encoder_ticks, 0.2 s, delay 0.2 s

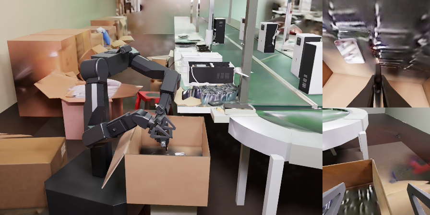R joints -10 20 -13 -108 -24 7 52, 488 -346 25, 94 2 -34, 2 -100 1, 99. L joints 72 11 -123 69 82 16 -75, 372 -75 -197, 5 32 -95, -95 -28 -14, 11. Camera 902 -1604 631, -32 88 -34, 94 34 0
1934,2278,1896,814,1779,2123,2638,99,2864,2170,645,2835,2985,2232,1200,11

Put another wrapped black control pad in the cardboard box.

1934,2278,1896,814,1779,2123,2638,99,2832,2160,683,2801,2918,2210,1175,0
